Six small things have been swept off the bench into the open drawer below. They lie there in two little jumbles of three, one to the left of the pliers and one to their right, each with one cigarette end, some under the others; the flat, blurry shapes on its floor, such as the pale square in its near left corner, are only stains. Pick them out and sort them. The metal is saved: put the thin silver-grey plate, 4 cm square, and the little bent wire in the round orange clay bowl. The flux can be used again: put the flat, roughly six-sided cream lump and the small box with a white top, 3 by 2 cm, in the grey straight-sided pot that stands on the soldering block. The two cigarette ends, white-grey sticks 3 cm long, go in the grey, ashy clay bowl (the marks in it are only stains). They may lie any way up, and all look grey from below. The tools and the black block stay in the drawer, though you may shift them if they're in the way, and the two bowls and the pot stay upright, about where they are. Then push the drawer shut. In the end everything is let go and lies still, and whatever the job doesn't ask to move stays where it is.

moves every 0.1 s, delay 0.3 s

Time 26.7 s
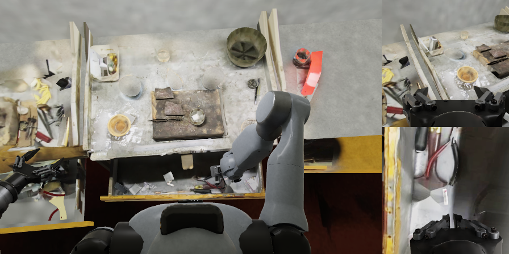C570 R554837312516598508483495598008e567679326 L387732313531560574593497463090e394698173

R512496493497501503500e522495495
R511496493497501502500
R509497494497500502500
R509498495
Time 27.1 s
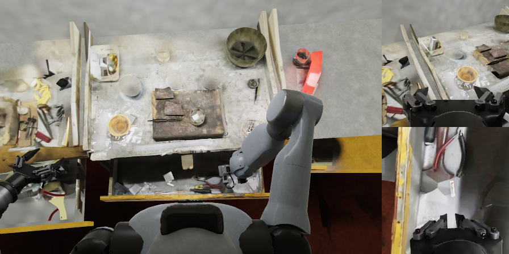C570 R558836309511599503484499599016e573675325 L387732313531560574593497463090e394698173

R509498496498500501512
R507498495498500502512e514497496
R509498496498500501508e516497495
R506498496498501501500
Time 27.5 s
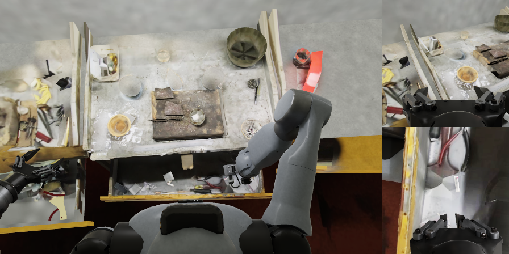C570 R561835307508600500484501599018e578673323 L387732313531560574593497463090e394698173

R503497498
R504498498499500502500
R506498496
R508498496498500501500
